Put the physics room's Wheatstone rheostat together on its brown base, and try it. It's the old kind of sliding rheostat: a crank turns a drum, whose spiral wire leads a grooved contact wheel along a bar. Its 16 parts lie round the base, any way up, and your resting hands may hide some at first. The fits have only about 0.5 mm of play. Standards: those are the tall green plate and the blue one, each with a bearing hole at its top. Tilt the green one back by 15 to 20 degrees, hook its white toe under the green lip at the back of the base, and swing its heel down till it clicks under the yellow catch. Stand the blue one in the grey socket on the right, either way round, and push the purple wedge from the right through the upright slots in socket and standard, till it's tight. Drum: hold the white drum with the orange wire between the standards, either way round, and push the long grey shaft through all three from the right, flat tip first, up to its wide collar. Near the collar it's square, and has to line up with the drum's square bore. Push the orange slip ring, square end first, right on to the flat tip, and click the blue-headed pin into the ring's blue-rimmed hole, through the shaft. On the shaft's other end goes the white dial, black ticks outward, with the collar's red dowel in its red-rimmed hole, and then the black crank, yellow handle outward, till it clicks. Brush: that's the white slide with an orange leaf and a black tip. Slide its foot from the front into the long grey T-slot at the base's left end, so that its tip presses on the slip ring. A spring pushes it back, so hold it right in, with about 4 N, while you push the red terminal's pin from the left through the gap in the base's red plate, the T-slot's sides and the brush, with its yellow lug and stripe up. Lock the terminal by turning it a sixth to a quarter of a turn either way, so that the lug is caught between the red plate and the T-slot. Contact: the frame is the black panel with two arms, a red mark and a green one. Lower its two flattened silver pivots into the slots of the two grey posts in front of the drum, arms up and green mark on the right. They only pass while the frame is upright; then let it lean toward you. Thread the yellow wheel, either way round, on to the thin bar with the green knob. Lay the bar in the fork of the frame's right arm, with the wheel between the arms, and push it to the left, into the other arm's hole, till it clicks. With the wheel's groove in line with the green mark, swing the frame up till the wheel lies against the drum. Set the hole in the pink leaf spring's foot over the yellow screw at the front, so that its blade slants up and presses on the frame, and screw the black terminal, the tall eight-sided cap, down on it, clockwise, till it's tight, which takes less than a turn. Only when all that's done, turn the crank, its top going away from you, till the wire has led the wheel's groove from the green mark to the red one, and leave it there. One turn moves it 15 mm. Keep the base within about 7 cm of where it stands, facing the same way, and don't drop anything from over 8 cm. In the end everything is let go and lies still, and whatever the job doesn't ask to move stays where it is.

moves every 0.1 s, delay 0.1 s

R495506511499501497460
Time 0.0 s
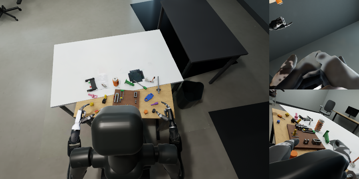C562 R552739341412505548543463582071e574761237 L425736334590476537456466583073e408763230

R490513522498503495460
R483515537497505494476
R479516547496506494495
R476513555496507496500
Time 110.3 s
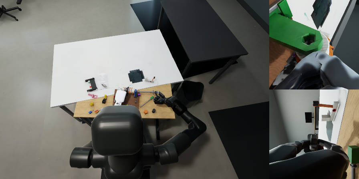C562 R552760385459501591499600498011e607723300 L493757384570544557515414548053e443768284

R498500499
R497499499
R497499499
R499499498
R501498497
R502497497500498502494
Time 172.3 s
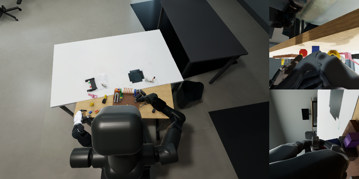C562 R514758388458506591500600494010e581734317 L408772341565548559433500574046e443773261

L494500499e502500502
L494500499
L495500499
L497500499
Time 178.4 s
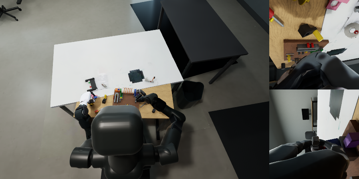C562 R514758388458506591500600494010e581734317 L428748368567568532476479595014e429765290

L522486523501514525492
L521490521501513526492
L524493519502512525492
L525495519503512525492
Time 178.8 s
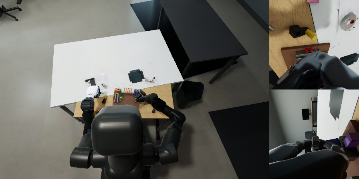C562 R514758388458506591500600494010e581734317 L438746377542589519504477597013e423759300

L528495517504512524492e496486518
L530494516504512524492e498486519
L531492515505512525492
L534490515506512525492
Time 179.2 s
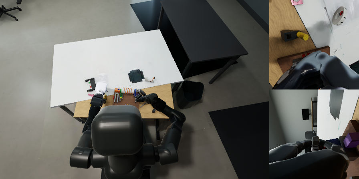C562 R514758388458506591500600494010e581734317 L448746383512598518526479594013e424754306

L539488513505512524492
L542487510505512524492
L544484507504511524492
L544485505503510525492e517475527
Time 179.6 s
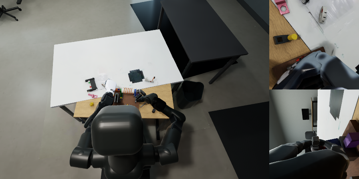C562 R514758388458506591500600494010e581734317 L459744386485596523543486589013e428750312

L539487502502508520492e523483519
L530488501502507517492
L521500498499504510492
L517510495497502504492
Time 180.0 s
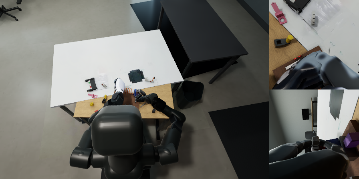C562 R514758388458506591500600494010e581734317 L472742387461588527554499584013e437746318

L508511497
L504510498
L502507499e492497503
L502503499e492496504
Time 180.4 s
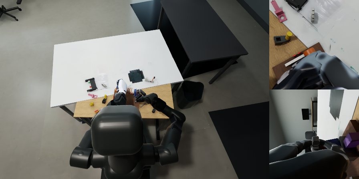C562 R514758388458506591500600494010e581734317 L474745386460588525554500584013e440747317

hold
L497498501
L498499501
hold
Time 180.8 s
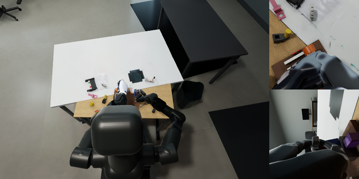C562 R514758388458506591500600494010e581734317 L475746386460588525555501583013e439746318

hold
hold
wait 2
L499501499502501500492
L498501499504501501492
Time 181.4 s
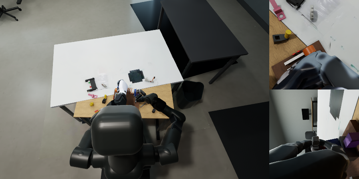C562 R514758388458506591500600494010e581734317 L474745386459588526555501584013e438746317

L496502498504501501492
L497505497504501500492e485501499
L498506498e487499500
L498506500
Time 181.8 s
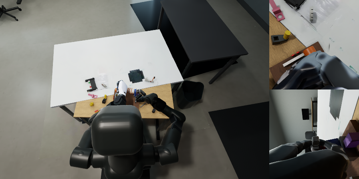C562 R514758388458506591500600494010e581734317 L473746385460586530555497583013e435747317

L499505501
L501506500
L500508500
L500508500
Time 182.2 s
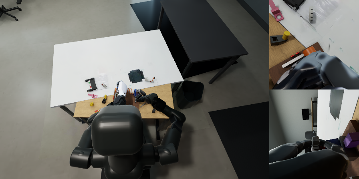C562 R514758388458506591500600494010e581734317 L473747386460586531556496583013e434747316

L500509500
L500510500
L500511500
L500510499
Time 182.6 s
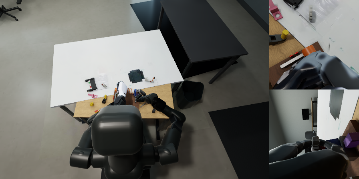C562 R514758388458506591500600494010e581734317 L473750386460586532556495583013e434748315

L499510499
L499510500
L499509500
L499506499
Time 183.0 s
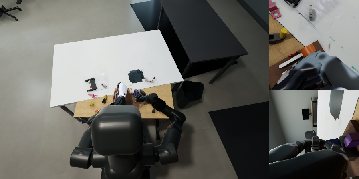C562 R514758388458506591500600494010e581734317 L473752386460586532556495583013e433749315

L499504499
L499504499
L499504499
L499504499
L499504499
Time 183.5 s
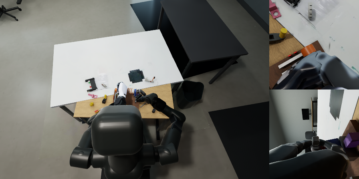C562 R514758388458506591500600494010e581734317 L473752386460586532556495583013e433749314

L499503500
L500503500
L500503500
L499503499
L499504499
L499505499
L499506499
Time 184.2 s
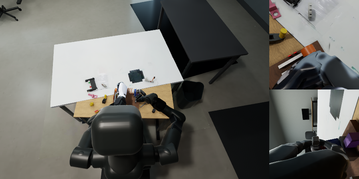C562 R514758388458506591500600494010e581734317 L473752386460586533556494583013e433749314

L499506499
L498506499
L498506499
L499506499
L499506499
L499506499
L499506499
L499506499
R500500499500500500528 L499503499499500501540
R499500500500499500528 L500500500500500500540
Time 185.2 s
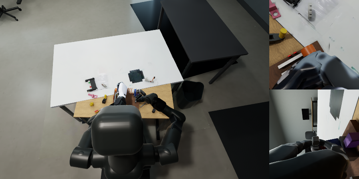C562 R514758388458506591500600494013e581734317 L473752386460586533556494583020e433750314

R499498500500499500517 L500499499500501500540
R500499501500500500505e505490505 L501496498501501499524
R505499495e511489501 L503489499501501499515
R511499490 L506483499501500500506
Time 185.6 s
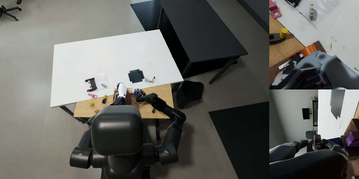C562 R513757388457505590499600494027e583733317 L472753385459586531556496583060e433749314

R518499483 L510473501
R526499480 L515464503502501498500
R541500486507501495500 L509466508500500488500
R554500494513502491500 L499472514498498480500
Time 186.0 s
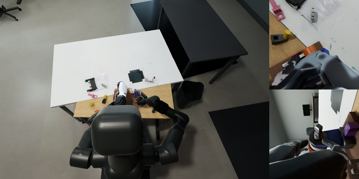C562 R515756380453504588499600495027e588733313 L474747385460587529555497584061e435747317

R562498500518502486500 L490483515498496478500
R561497500520501482500 L487490514499496481500
R553495495520498481500 L484498514498495479500
R546493492519497481500 L481502516498494475500
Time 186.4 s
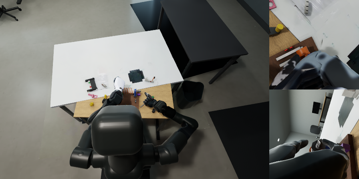C562 R533753378448487584517595525027e601729302 L472742391489596525548483586061e434746318

R536489486520496481500 L477506517500492474500
R529485481520494482500e521496467 L477509517502491474500
R520484477519493482500e517500466 L478513516504490475500
R517486476518495482500 L478516515504489475500
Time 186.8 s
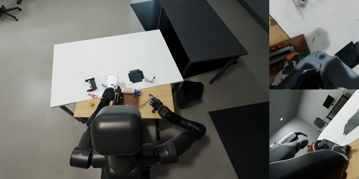C562 R539746371434478572533578554027e609726293 L463743398520594529528466590061e432750313

R514489480517496481500 L478518513505488476500
R515491485517498480500 L478518512506487477500
R517494491516500478500e505503481 L478519509507485478500e529519477
R518496494516501477500e503506482 L476519507507484478500e536517478
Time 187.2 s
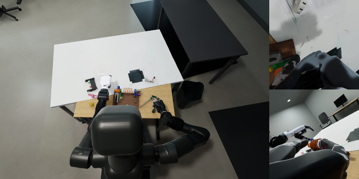C562 R541741364424480561545551573027e612726286 L452748405540580544500452588061e435756306

R518498497516502478500 L478521502506483478500
R516499498515502478500 L477522500506482479500
R514499500512502481500 L473525498505481480500
R513499501510502484500e500505489 L470529496504480482500e536503488
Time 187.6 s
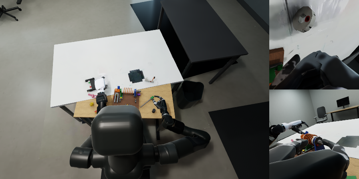C562 R544739362419488558555521581027e613728282 L440756406546563563465448578061e446760300

R511498502507502490500e499508488 L477530495503483486500e538499491
R510500502503502497500 L489530496502486487500
R507500502 L504524501501493492500
R508498504 L508517506501497496500
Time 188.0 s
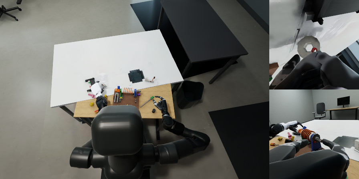C562 R545740361419492558556514581027e612730280 L432766404541555573444452568061e454761297

R508496504502502498500e499504495 L506506505e511494505
R507496504502502498500e499504495 L503499504e510495504
R505499502 L504494503
R502500501 L504491503
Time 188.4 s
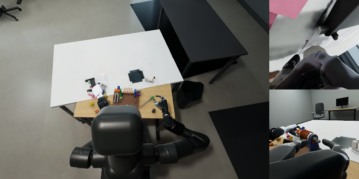C562 R546739362419493559558512581027e612731279 L432771405541554573442454567061e457760297

R502499501 L502493502
L501493502
L501495502
L501497501
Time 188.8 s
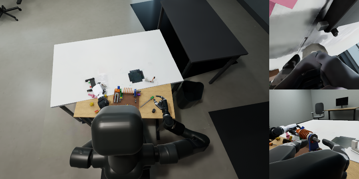C562 R547739362419492559558511581027e612731279 L433771405541554573442454567061e457760298

L500498501
hold
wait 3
L502504504
L505509508
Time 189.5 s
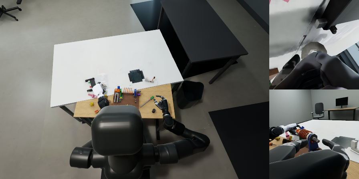C562 R547739362419493559558511581027e612731278 L433770406541553574442452566061e458759298

L507511508
L506510507
L502505504
L501502502e504497503
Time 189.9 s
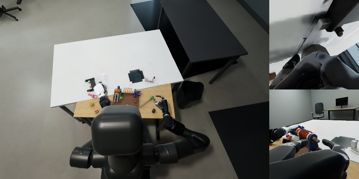C562 R547739362419493559558511581027e612731278 L435773408541553574442453566061e458758300

Le505498501
hold
L504500500
L502501500
